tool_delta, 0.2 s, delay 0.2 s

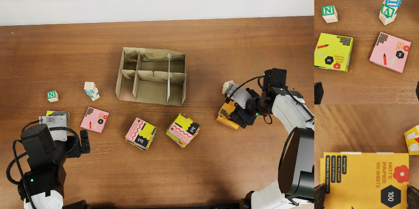R 277 853 317, -34 91 25, 56 -2 83, 77. L -264 768 205, -5 75 66, 100 -1 9, 100. Camera 899, 1 93 37, 100 -1 0

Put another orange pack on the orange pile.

R495487503504502500489 L500500500500500500500
